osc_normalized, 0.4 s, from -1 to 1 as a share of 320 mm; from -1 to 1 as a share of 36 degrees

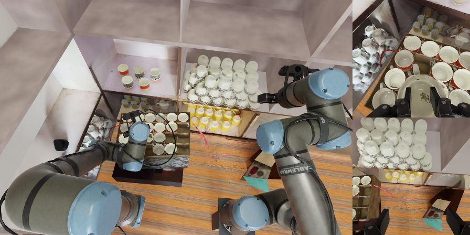R 376 -370 408, 46 -1 -89, 0 -100 1, 88. L 373 215 84, 45 27 -85, 47 -88 -3, 32. Camera -102 -25 1056, 51 3 -86, 7 -100 1

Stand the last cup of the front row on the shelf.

[0.000, 0.000, 0.000, 0.000, 0.000, 0.000, -1.00, 0.008, -0.003, 0.010, -0.003, -0.003, -0.011, -0.40]
